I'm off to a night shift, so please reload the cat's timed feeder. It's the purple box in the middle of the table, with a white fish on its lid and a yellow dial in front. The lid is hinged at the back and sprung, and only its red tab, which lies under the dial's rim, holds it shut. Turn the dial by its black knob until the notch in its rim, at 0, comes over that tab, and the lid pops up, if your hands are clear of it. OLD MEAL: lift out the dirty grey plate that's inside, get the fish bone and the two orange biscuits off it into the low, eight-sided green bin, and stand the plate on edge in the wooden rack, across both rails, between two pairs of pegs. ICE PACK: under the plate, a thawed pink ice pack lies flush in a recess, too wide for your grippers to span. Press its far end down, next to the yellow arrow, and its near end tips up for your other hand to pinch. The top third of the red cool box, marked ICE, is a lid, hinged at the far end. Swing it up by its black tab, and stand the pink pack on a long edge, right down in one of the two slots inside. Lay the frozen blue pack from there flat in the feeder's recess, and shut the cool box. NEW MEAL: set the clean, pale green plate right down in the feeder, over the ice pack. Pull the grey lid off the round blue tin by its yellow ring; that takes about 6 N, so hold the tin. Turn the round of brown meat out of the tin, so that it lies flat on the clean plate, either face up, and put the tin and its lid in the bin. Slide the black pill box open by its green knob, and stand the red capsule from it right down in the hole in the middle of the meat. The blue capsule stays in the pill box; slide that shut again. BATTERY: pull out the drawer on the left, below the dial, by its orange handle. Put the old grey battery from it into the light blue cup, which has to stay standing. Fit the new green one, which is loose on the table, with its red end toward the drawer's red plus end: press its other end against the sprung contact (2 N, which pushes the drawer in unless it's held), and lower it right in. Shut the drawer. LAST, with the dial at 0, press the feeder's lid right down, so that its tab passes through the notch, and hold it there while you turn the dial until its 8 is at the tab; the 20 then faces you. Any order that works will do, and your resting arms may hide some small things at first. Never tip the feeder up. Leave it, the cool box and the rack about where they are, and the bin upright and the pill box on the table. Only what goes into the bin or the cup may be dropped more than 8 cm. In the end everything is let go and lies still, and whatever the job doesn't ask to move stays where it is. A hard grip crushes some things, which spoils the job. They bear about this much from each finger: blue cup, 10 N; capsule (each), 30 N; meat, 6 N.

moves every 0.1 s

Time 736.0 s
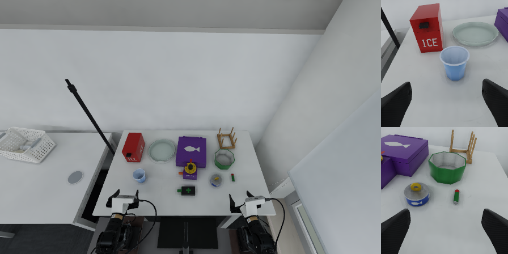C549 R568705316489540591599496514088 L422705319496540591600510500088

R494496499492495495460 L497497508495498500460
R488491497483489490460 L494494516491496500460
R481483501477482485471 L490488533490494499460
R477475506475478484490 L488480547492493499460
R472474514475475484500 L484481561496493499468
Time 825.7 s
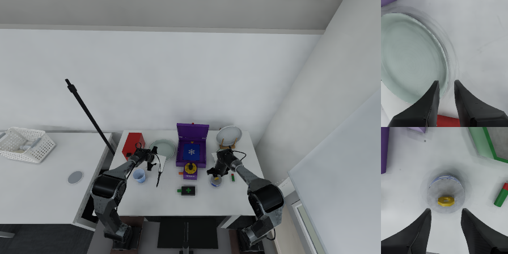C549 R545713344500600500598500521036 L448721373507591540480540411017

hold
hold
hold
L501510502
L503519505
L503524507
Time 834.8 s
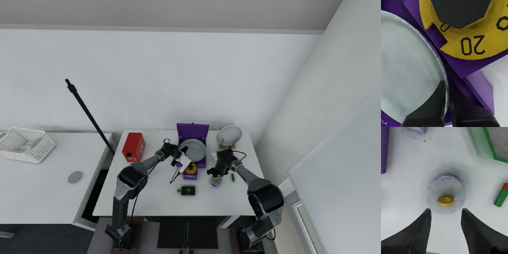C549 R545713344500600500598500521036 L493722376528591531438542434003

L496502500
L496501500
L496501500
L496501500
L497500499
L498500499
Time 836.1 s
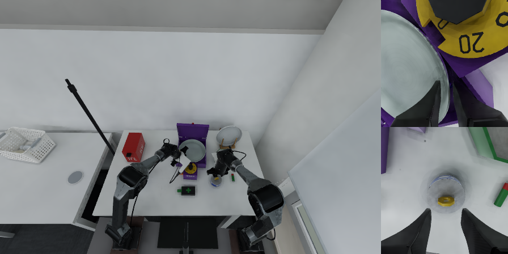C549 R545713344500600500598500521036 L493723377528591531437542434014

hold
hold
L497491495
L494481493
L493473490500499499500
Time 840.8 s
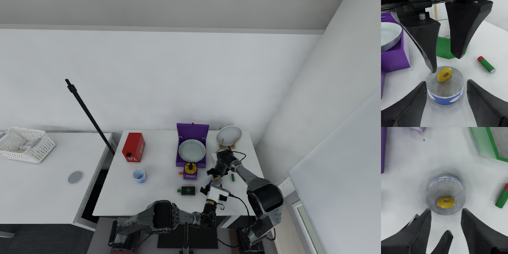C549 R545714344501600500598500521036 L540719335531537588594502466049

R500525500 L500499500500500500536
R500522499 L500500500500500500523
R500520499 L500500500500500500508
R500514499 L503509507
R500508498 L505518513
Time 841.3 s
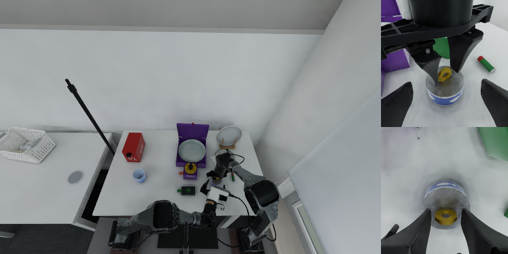C549 R545722344501600500598499521036 L541720335531537588594502466085

R500504498 L507525518
R500503497 L507528521
R500503497 L509524519
R500503498 L509518517
R500502498 L507510510
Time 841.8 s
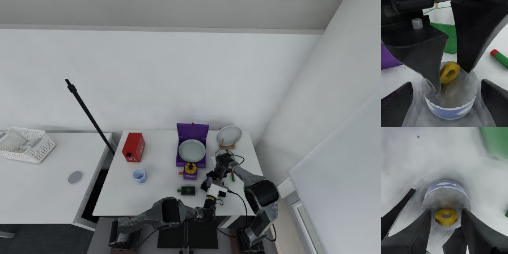C549 R545723344501600500598499521036 L542730344530537588594503467085

L505504504
L504500501
L504499500
L503499500
hold
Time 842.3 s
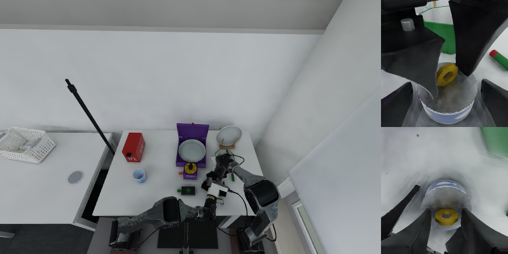C549 R545723344501600500598499521036 L543730345531537588594502466085

hold
R500500500500501500492 L500501500500499500492
R500500500500501500492 L500500500500499500492
R500500500501500500485 L500500500500500500485
R500500500500500500485 L499500500500500500485
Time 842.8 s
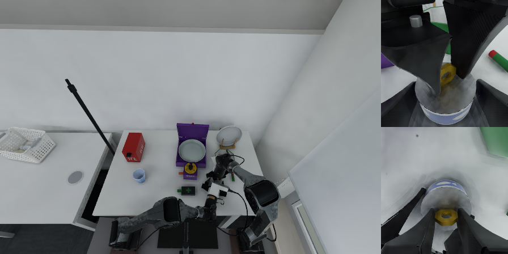C549 R545723344501600500598499520026 L544731345531537588594502467069

R500500500500500500485 L499500500500500500485
R500500500500500500492 L500500499500500500485
R500500500500500500492 L500500499500500500492
R500500500500500500492 L500500499500500500492
L500500499500500500492
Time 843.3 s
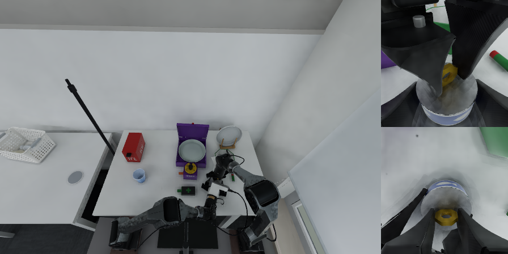C549 R545723344501600500598499520026 L543731345530537588594502467066

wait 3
R500495500 L500503499499500501490
R500489500 L500506499497500501490
R500484500 L500508499496500502490
R500480501 L500509499496500502490
R500476501 L500509500496501502490
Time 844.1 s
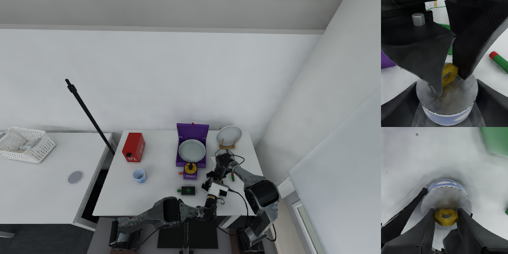C549 R545723343501600499598499520026 L544730345530537588595501467066

R500472502 L500510500496501502490
R500471503 L499511500497501502490
R500474505 L499509501497501502490
R503472511502500501490 L499505501498500501490
R506469518503500502490 L499501501499500501490
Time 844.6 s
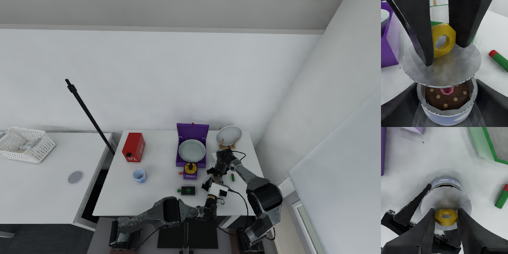C549 R545713345501600500598499520026 L544731345530538587594501467066

R508469520504500502490 L499491501501500500490
R509471518503500501490 L498481503504500500490
R506480511 L497474504506499499490
R504487506 L496466506508498498490
R503493503 L497468506507498498490
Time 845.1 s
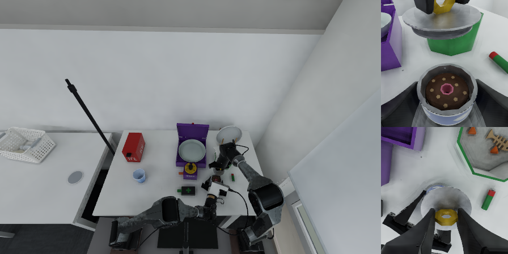C549 R547706350500600503598500520026 L543728345530538588594503467066

R502494503 L498472505506498498490
R502494503 L498478504505498498490
R502495503 L498482504505498498490
R501496502 L498483504505498498490
R501497501 L499483504505498498490
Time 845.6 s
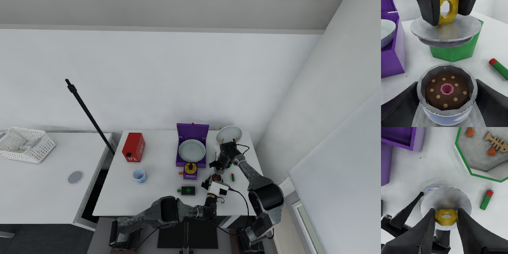C549 R547705351500600503598500520026 L543725345529535589595503468066

R500498501 L499485503504499498490
L501489502
L502494501
L501498500
hold
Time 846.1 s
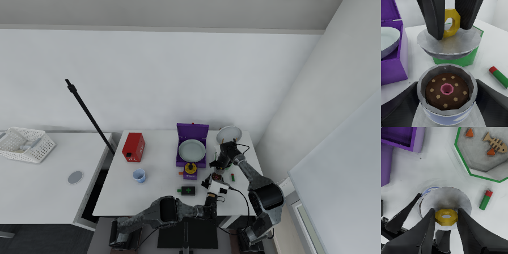C549 R548705351500600503598500520026 L543722346529532590595503469066

hold
hold
hold
R511499515502501499490
R522497530504503497490
R535497547507505495490
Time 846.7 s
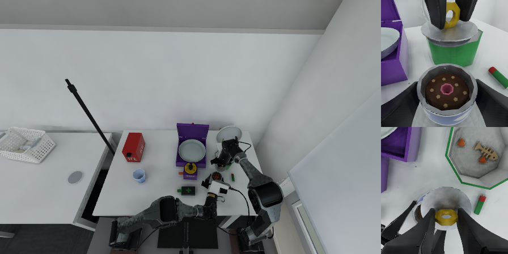C549 R551704357500600506598499518026 L543722346529532590595503468066

R544498557508507494490
R540508559507510497490 L498491510497497491490
R531517556504513501490 L497481521494493482490
R520522543502512504490 L494470533491489471490
R512522532501510505490 L491462541489487463490
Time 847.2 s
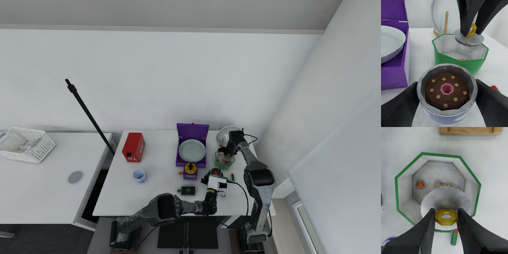C549 R565710377503600508600497503026 L542716352528531591596483476066

R504511518502507504490 L485460544489485460490
R501502511503504502490 L481461544489484459490
R499495507504502500490 L478467545488486460490
R499493506504501500490 L476472546487488460490
R499493505504501500490 L484486543480499467490
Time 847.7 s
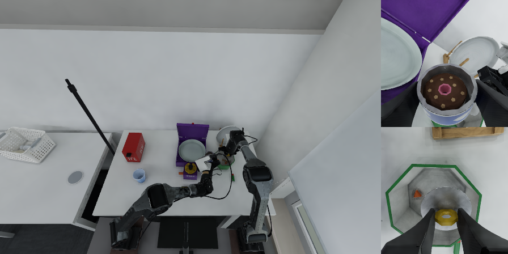C549 R566714379501600507600500499026 L532702372523531592575434504066

R499494505504500500490 L493497539475509474490
R499494504503500500490 L499503527475509474490
R500494502 L500504516476504472490
R500495501 L502503506480499474490
R500496501 L504500502484499478490
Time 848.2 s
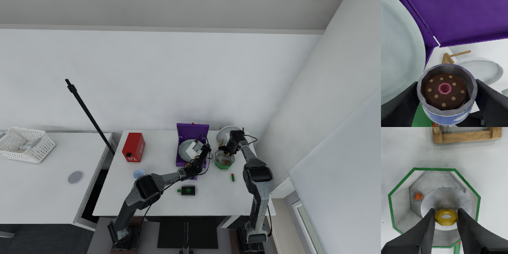C549 R565713380500600509600500498026 L527703383535545582548416525066

R500498501 L506498499489500485490
L508498497493502491490
L509498496495503494490
L510498496496504495490
L510497495496504495490
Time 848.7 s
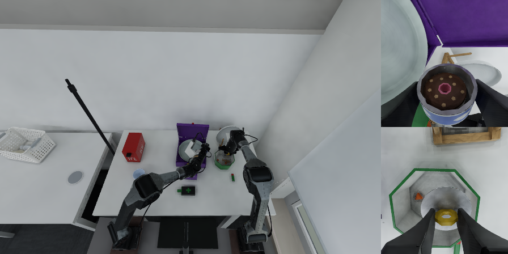C549 R565712380500600510600500498026 L527703383537547580542415530066

L510497495496504495490
L509497497497503496490
L506498498498502497490
L503498499
hold
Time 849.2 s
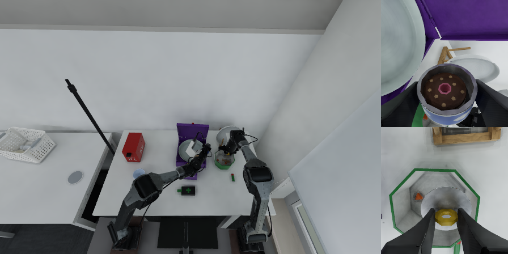C549 R565712380500600510600500498026 L529702382541548578540414532066

hold
hold
L493500508496495493490
L486500516492491487490
L480505521487487480490
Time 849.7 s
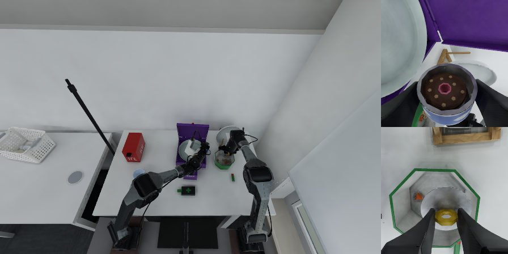C549 R565712380500600510600500498026 L527702385540548578530413539066

L478512522484486477490
L480518519482486475490
L484523516480486474490
L490525511480487474490
L496525507479488473490
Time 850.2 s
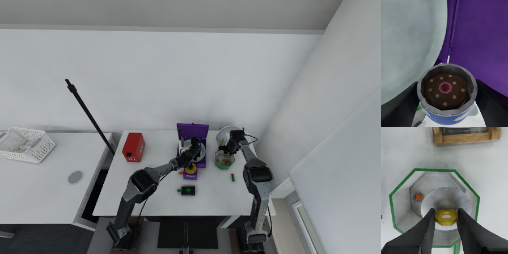C549 R565712380500600510600500499026 L518706394540552575489421560066

L500520503480488472490
L503516500480488471490
L503512500481487471490
L503510500481486471490
L501509502481485471490
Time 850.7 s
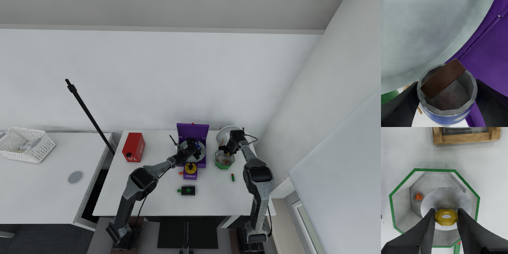C549 R565712380500600510600500499026 L516709396543554573450447569066

L498508504482484471490
L499508503484486474490
L500509501486489478490
L504509498490495486490
L506509496493499492490
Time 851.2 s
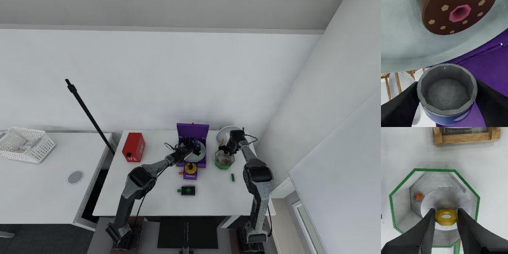C549 R565712380500600510600500499026 L513709398543553574426473562066

L507509495495501496490
L507509495496502496490
L507509495496502497490
L507509495496502497490
L506508496497501498490
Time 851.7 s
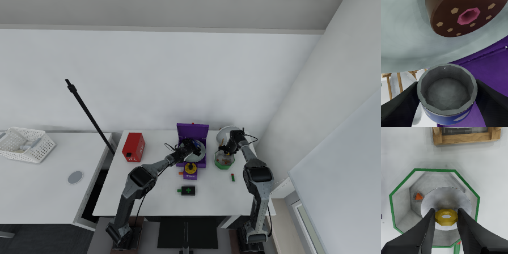C549 R565712380500600510600500499026 L514710398544553572426476563066

L504506497
L502503498
hold
hold
hold
hold
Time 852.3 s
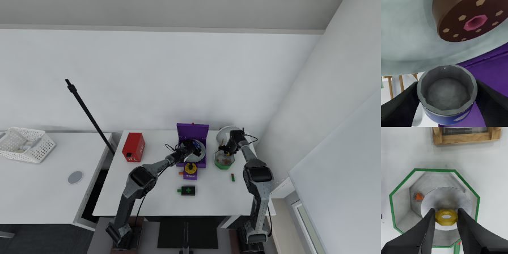C549 R565712380500600510600500499026 L514711397545554571426478563066

R500500500500500500540 L507495498506506508490
R500500500500500500540 L514491496512512516490
R500487499502500500528 L522486492519519524490
R500473498503500500509 L527483490523522529490
R505456504510502501500 L528483489525523531490
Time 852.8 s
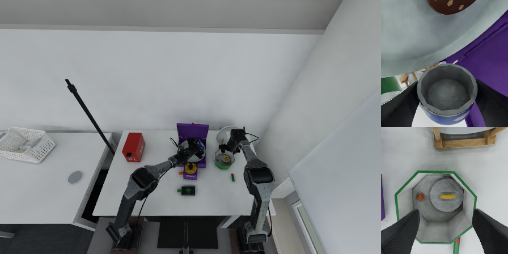C549 R565707381500599514600500499065 L522708394548552571449451570066

R510446508516504501500 L528484490526523532490
R515439501519503501500 L525487491527522533490
R519435493520502501500 L523489492527521534490
R516443471516497501500 L520491493528520535490
R511453453511492500500 L519491495529519536490
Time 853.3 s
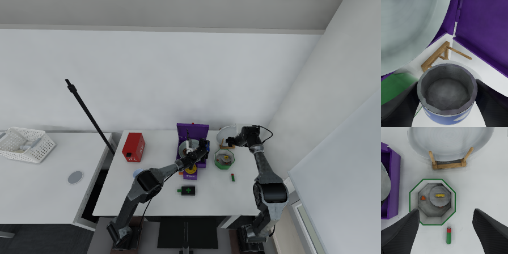C549 R570683378500593536600501497065 L532705389552549570495420560066

R503464441509489501500 L518491496529518536490
R497470438509487502500 L517490496529517536490
R497495436504488501500 L517490496530517536490
R498517436498489500500 L517489496530517536490
R503545444493493500500 L517488495531516536490
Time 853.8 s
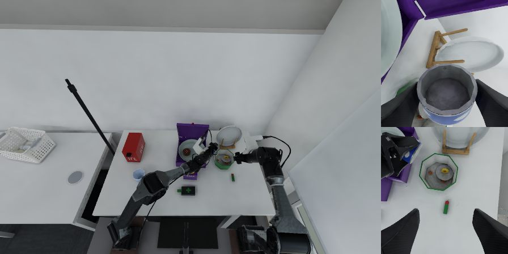C549 R571670350494588547599500513065 L541705386551547572546414524066

R507560453490496500500 L517487495532516536490
R514566475499505501500 L517488494532515536490
R520566493509513503500 L517490493532515537490
R521552505515516504500 L517496492531515537490
R520539509516516504500 L517501491531515538490
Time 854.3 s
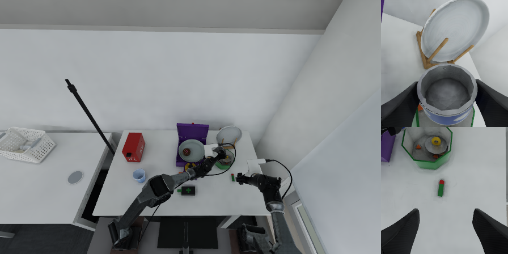C549 R577693334499585552600499505065 L551707381551544574582448475066

R512522510510511503500 L515506491530514537490
R507514509504506502500 L514507490529513536490
R503509508500504502500 L510503493526510530490
R503509507499503502500 L507498496523508524490
R502510507499503502500 L501490502517503515490
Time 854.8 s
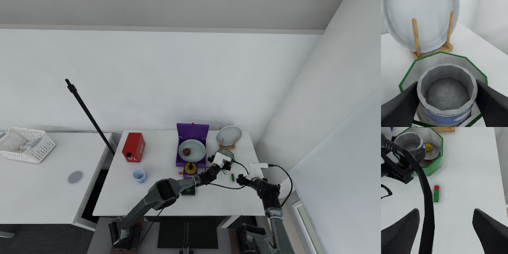C549 R579695335501581558600500498065 L557716374550545574584492447066

R502510507499502502500 L498484506512500508490
R502509506 L495480508510497503490
R501506504 L494480508508496501490
R501504502 L494481508507496501490
R500502501 L495482507507497501490
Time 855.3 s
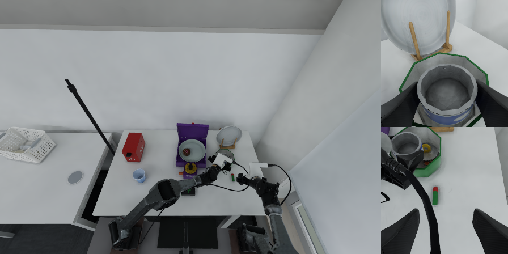C549 R579697336501582558600501497065 L557715375549544575584499446066

L496484506506497501490
L497487504505498500490
L499489502503499500490
L500493501
L500497500
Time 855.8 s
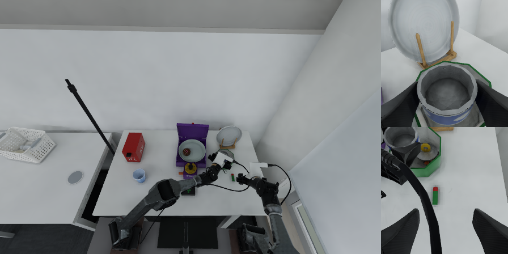C549 R579697336501582558600501497065 L556711376548540578585502447066

hold
hold
hold
R490506495498506510500 L500501500500500500515
R481512490496512519500 L500501500500500500515
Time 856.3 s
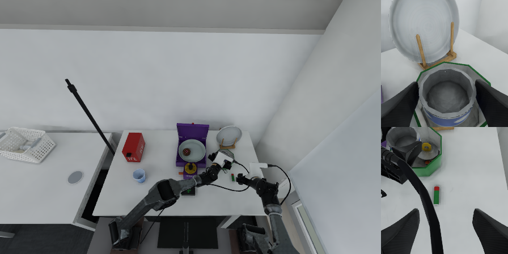C549 R578698336499582557600505494065 L556711376548540578585502447074

R473514488495519528500 L500501500500500500510
R468512488495523533500 L500503499
R467510490494525535500 L500503500
R468510491493526536500 L500503500
R469511491491526535500 L500503500
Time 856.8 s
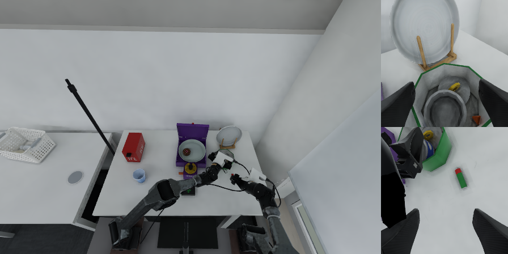C549 R567705331481582554580544460065 L556710376548540578585502447079

R469511491489526535500 L500503500
R470512490486526534500 L500503500
R470513489484525534500 L500503500
R469515487481525532500 L500503500
R469516485478524532500 L500503500
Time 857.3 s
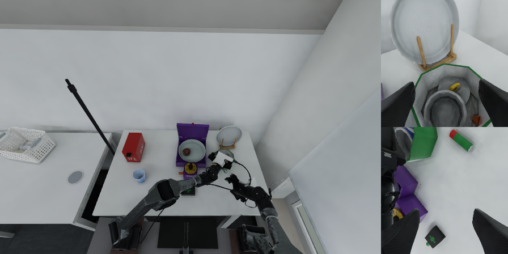C549 R556710328466579550534560428065 L556710376548540578585502447079

R468518483475523531500 L500503500
R467518480473522530500 L500503499
R464520474468520528500 L496491494
R462521469465517526500 L493480488
R457520464461513525500 L492466487500500498500
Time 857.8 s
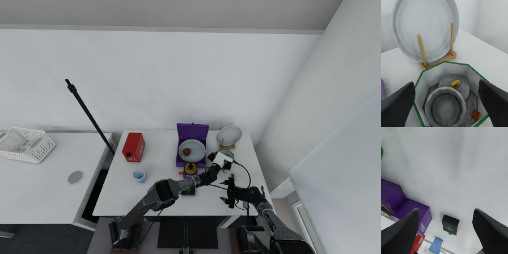C549 R546718322453581535489534407065 L555708374548541578585502447079

R453517461459509524500 L494455489502500496500
R444509477464501520500 L492453496503502496500
R437501494472493516500 L489457501503504497500
R437493513486487511500 L471472500500515505500
R440490520495484509500 L453485498499525514500
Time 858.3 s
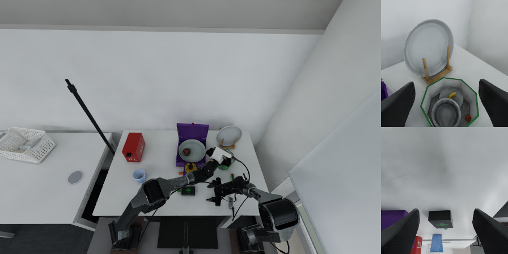C549 R527725322441581508486499401065 L550691372556538574579502439079

R450489514499485508500 L441503486498531522500
R459489508500487508500 L438515473496532525500
R472489498499490507500 L437523463495529525500
R481488493498493507500 L437526459495526525500
R487487489497495506500 L439533460494521523500
